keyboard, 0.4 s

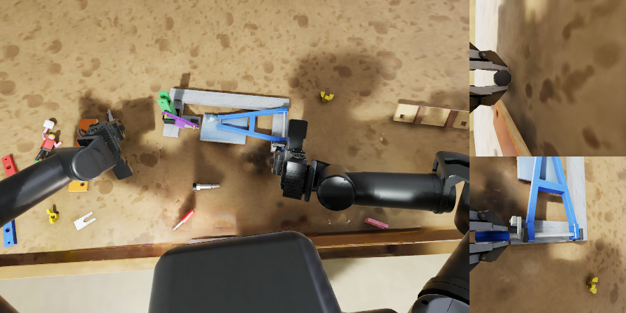R 145 804 260, 3 86 51, 99 3 -10, 17. L -399 827 374, -27 73 63, -92 -1 -39, 24. Camera 848, 0 95 31, 100 0 0

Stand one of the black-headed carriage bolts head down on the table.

R> a1 k1 l11 x15 L> x14
